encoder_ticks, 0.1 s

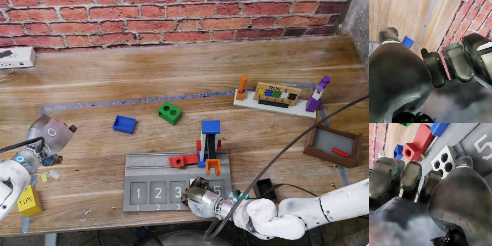R joints 26 -56 -141 -126 -101 -21 20, 413 -46 35, 71 -4 -70, -6 -100 -1, 48, tips -4 -132 248, -3 -192 250, 12 -136 156, 36 -137 149, 50 -146 133. L joints 83 61 -35 -132 43 -19 -40, 483 325 269, 33 26 -91, 91 -33 23, 59, tips -47 137 231, -46 207 228, -16 150 130, 6 152 125, 21 164 111. Camera 27 31 1134, 50 -4 -87, -8 -100 0
2349,1410,441,615,904,1814,2276,48,-4,-132,248,-3,-192,250,12,-136,156,36,-137,149,50,-146,133,2995,2739,1652,545,2541,1830,1589,59,-47,137,231,-46,207,228,-16,150,130,6,152,125,21,164,111

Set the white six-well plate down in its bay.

2346,1411,440,619,904,1813,2274,35,-4,-132,248,-3,-192,250,12,-136,156,36,-137,149,50,-146,133,2995,2739,1652,545,2541,1830,1589,60,-47,138,231,-46,207,228,-16,150,130,6,152,125,21,164,111
